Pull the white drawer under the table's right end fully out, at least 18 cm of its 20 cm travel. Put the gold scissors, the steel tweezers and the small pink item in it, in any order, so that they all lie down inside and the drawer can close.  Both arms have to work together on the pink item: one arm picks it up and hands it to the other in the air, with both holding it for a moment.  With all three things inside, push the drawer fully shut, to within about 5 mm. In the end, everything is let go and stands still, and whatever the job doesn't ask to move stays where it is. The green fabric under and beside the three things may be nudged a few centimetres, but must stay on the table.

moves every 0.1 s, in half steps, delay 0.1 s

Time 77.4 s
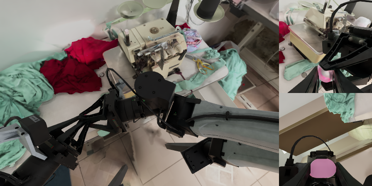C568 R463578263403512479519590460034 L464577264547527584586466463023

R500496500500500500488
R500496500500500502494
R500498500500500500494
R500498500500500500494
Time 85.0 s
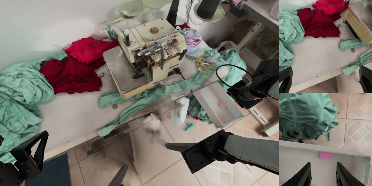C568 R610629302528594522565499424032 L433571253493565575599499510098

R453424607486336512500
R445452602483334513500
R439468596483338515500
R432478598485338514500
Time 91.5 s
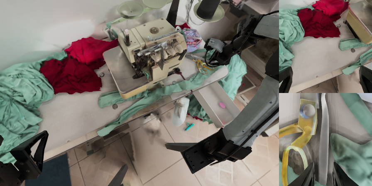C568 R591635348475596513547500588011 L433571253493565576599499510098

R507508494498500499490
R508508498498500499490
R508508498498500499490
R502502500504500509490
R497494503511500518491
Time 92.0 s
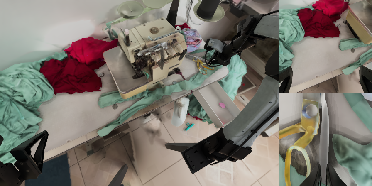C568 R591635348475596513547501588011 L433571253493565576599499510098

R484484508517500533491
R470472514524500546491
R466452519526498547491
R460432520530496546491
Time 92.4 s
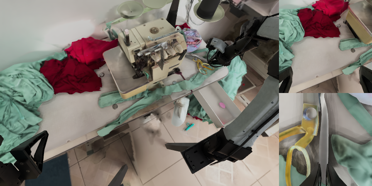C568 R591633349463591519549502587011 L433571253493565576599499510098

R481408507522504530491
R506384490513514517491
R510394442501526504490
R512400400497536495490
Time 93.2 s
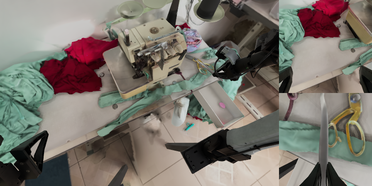C568 R586624316464591520570512571011 L433571253493565576599499510098

R553500382510542467490
R559524382503540470490
R554530404499534478490
R548526428498528484490
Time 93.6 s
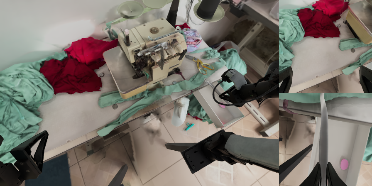C568 R591630292479596521585507552011 L433571253493565576599499510098

R536504472504514484490
R528488497511504485490
R522478513513498486490
R516476515514498488490
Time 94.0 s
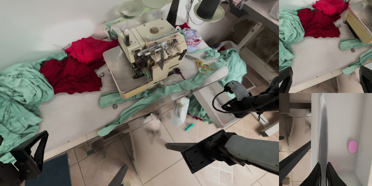C568 R594633287483597519589507546011 L433571253493565576599499510098

R514476513514498490490
R512476514514498490490
R509478512511498493490
R506486507507498496491
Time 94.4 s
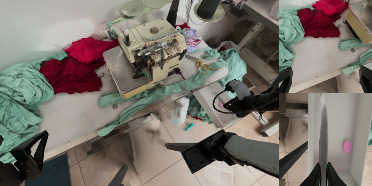C568 R596631289487597523588501547011 L433571253493565576599499510098

R503494503
R501496504
R499496504
R499496504
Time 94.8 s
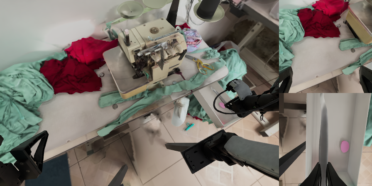C568 R596630289487596523588500547011 L433571253493565576599499510098

R499496504
R499498504
hold
hold
hold
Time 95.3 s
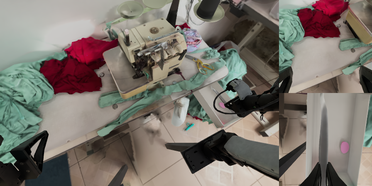C568 R596630289487596524588500547011 L433571253493565576599499510098

R500520502
R500540502498500499491
R498570500496502499491
R497592497492502500491
R498592499493504498491
R505582505497506495491
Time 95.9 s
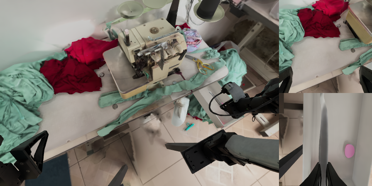C568 R595641289484596522588504547011 L433571253493565576599499510098

R506568517500506492491
R504560524500506492491
R494552534502506493491
R489550540503506495491
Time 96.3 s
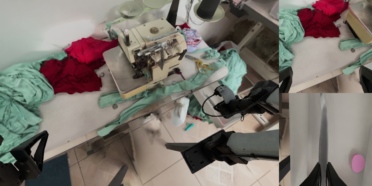C568 R594650292485596523588502547011 L433571253493565576599499510098

R490542533501506498490
R492534527500506498491
R498520515500506498491
R502512508500506498491
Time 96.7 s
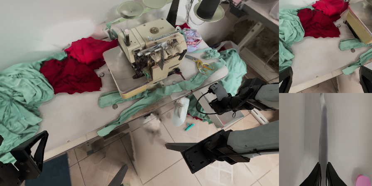C568 R591655297485596524588502547011 L433571253493565576599499510098

R502510501498506499491
R502510500
R499510496496504499514
R499510496496504499513
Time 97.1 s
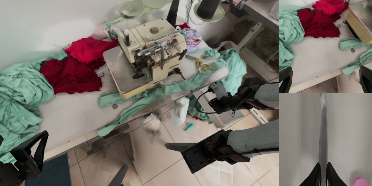C568 R592655298486596525589501546012 L433571253493565576599499510098

R501508496496502499510
R501506496
R503504495
R503502497
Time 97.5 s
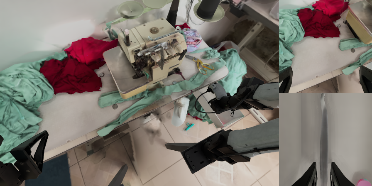C568 R591656297486596524589502545022 L433571253493565576599499510098

hold
hold
hold
hold
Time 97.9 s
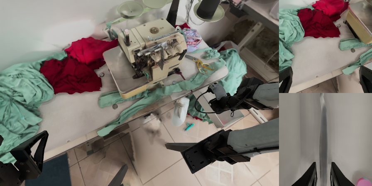C568 R592656297487596524589501545022 L433571253493565576599499510098

R502470500
R503442497
R506404499
R507380496
R496362524501484504532
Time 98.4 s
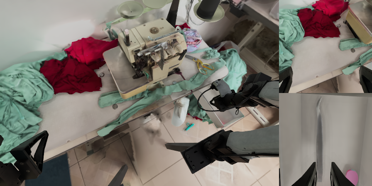C568 R593647300489596527589498545022 L433571253493565576599499510098

R486354551501470506532
R466380587497454513517
R447410608494446518500
R426460617487444522500
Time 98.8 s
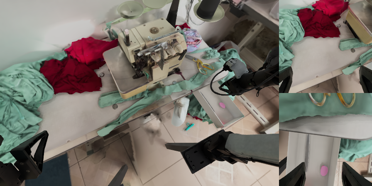C568 R595622318486594530580493559053 L433571253493565576599499510098

R419490619484446520500
R419496619492452516500
R423492622499458513500
R439490594502468510500
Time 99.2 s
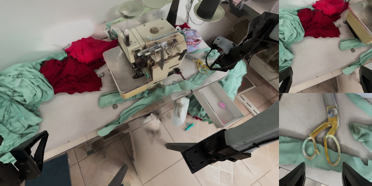C568 R584621342475595520562500578053 L433571253493565576599499510098

R451490568502476508500
R469494526498486509500
R482496502498492509500
R487498491498494507500
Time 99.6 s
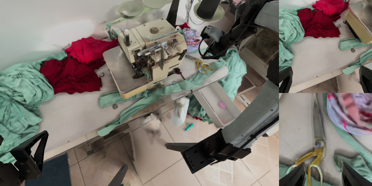C568 R580621351473594520556498583053 L433571253493565576599499510098

R487498491498496507500
R490498492498496507500
R490498492498496507500
R490498494500496506500
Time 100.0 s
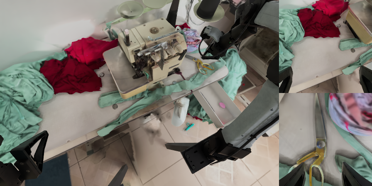C568 R579621351471594519555500584053 L433571253493565576599499510098

R493498498
hold
hold
hold
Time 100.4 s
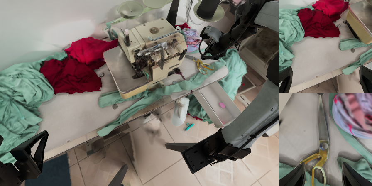C568 R578620350469593519554501584053 L433571253493565576599499510098

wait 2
R498512500
R495520503
R489536505
R483548506498498500500
R482556509
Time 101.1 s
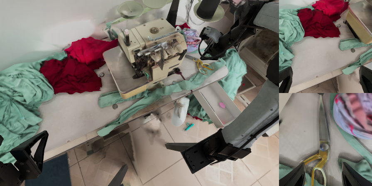C568 R577623350469593518553501585053 L433571253493565576599499510098

R482552511
R484546510
R486540512
R488534511
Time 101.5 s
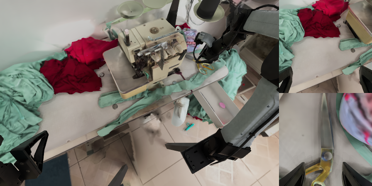C568 R575629351468593517551502586053 L433571253493565576599499510098

R490532509
R491530506
R491530504
R491528504
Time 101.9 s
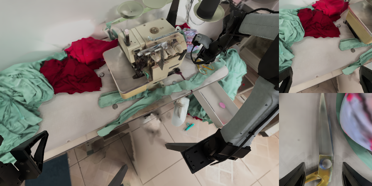C568 R574632353468593518551501586053 L433571253493565576599499510098

R492526502
R494522501
R496518499
R496514499
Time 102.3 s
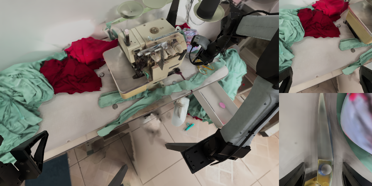C568 R573634353468593518551501586053 L433571253493565576599499510098

R495514497
R495514497
R495514497
R495512497
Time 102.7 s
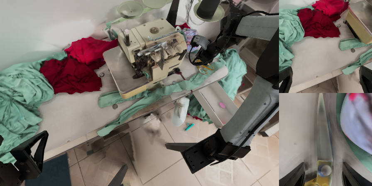C568 R573634353468593518552501585053 L433571253493565576599499510098

R497510497
R499510496
R499510494
R499510494
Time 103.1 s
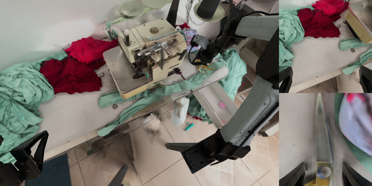C568 R573634354468593519553501585053 L433571253493565576599499510098

R499510494
R499510494
R499510494
R499510494
R499510494
R499510494498500499460
R499510494498500499460
R500510492497498497466
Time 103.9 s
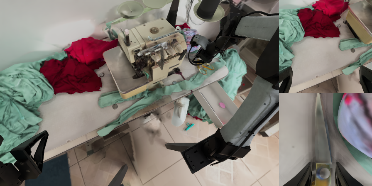C568 R572634354468593520553500585022 L433571253493565576599499510098

R502510491495498497479
R501510489495500497479
R501510489495500497479
R503500489495498497490
R505492488495500497490
R511472487
R517454485
R540422471495504497490
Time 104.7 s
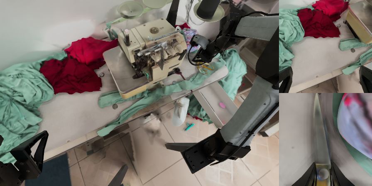C568 R572634354468593519553501585022 L433571253493565576599499510098

R564390459497508497490
R578388425500510494490
R585388402506512492490
R581406364508516490490
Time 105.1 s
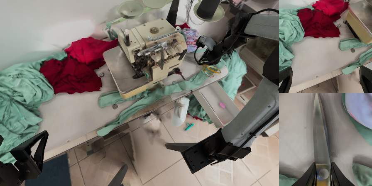C568 R581628343469594515559507581022 L433571253493565576599499510098

R575430337504520491490
R577448337505524488490
R580456350509524485490
R580482369510520481490
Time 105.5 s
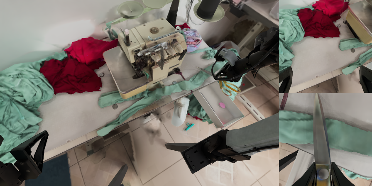C568 R590624318472595516569509572022 L433571253493565576599499510098

R580508375507516480490
R570526400506510482490
R564528424504504484490
R548506469508496484490
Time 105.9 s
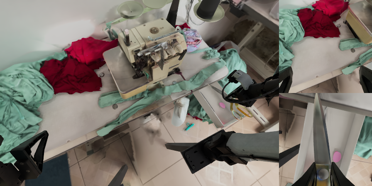C568 R600631294477596516579509560022 L433571253493565576599499510098

R536488497510492483490
R527478508511492487490
R520478507508496490490
R517476504506496492490
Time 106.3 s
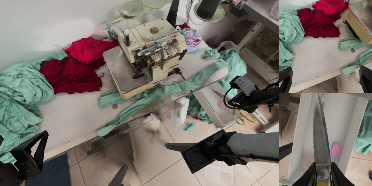C568 R602632293480596518578505562022 L433571253493565576599499510098

R516476504506496492490
R514478505506498492490
R513478503504500493490
R511484503
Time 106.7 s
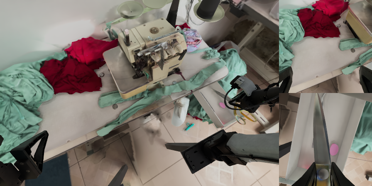C568 R603630293482596519577502563022 L433571253493565576599499510098

R507490502
R504496501
hold
hold
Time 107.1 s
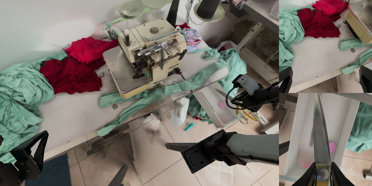C568 R604629293483597520578501563022 L433571253493565576599499510098

hold
hold
R501520504495500495490
R500540506487500489490
R497560511484504487490
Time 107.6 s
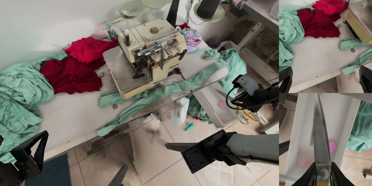C568 R605629293486597518577499563022 L433571253493565576599499510098

R489578513483508490490
R478580526489510497490
R472570544496508501490
R470562555507506504490
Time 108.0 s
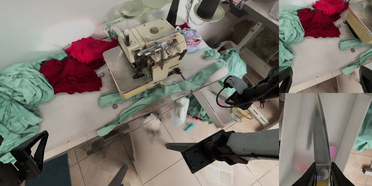C568 R602639298489599512577501563022 L433571253493565576599499510098

R471560550513506509490
R471566532520508516490
R466572519524506523490
R466568511522504523490
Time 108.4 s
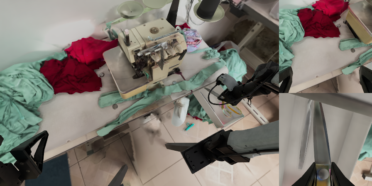C568 R599647303486597518578500563022 L433571253493565576599499510098

R474558513521502519490
R485542516520500514490
R487534514519500512490
R484526508513498509490
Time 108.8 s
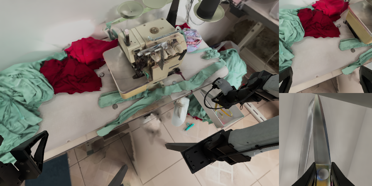C568 R598653304480595526579500561022 L433571253493565576599499510098

R480520503509498510490
R479516499506498509490
R477514498504498509490
R478516493502498510490
